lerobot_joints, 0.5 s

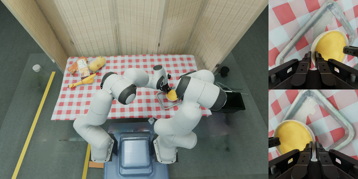R joints -25 9 -2 -150 46 148 -91, 379 -399 62, 14 34 -93, -35 -86 -37, 7. L joints -37 38 -12 -104 -24 149 -48, 424 -288 65, -14 -35 -93, -36 -86 37, 8. Camera -196 -18 1246, 48 1 -88, 1 -100 -1
{"right_j1.pos": -25.0, "right_j2.pos": 8.9, "right_j3.pos": -2.1, "right_j4.pos": -149.6, "right_j5.pos": 45.6, "right_j6.pos": 148.2, "right_j7.pos": -91.3, "right_grip.pos": 8, "left_j1.pos": -37.0, "left_j2.pos": 38.1, "left_j3.pos": -12.1, "left_j4.pos": -104.3, "left_j5.pos": -24.4, "left_j6.pos": 148.8, "left_j7.pos": -48.1, "left_grip.pos": 10}

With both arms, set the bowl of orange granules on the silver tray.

{"right_j1.pos": -24.6, "right_j2.pos": 8.9, "right_j3.pos": -2.4, "right_j4.pos": -149.6, "right_j5.pos": 45.6, "right_j6.pos": 148.2, "right_j7.pos": -91.5, "right_grip.pos": 37, "left_j1.pos": -37.0, "left_j2.pos": 38.2, "left_j3.pos": -12.0, "left_j4.pos": -104.3, "left_j5.pos": -24.3, "left_j6.pos": 148.7, "left_j7.pos": -48.3, "left_grip.pos": 38}
